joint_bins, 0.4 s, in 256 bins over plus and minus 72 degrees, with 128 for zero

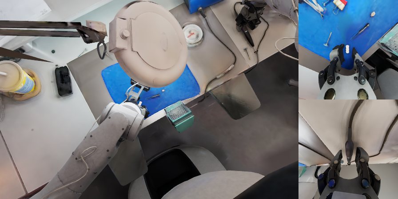R joints -170 51 114 -33 52 -14 68, 437 -527 12, -17 1 -99, -10 -100 0, 41. L joints 37 -67 -17 -100 42 15 -72, 363 -15 14, 20 -28 -94, -81 -59 0, 22. Camera 241 13 829, 15 -9 -98, -49 -87 0

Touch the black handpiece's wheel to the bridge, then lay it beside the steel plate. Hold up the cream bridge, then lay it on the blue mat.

146 123 124 111 123 134 129 96 126 136 124 114 125 131 121 58
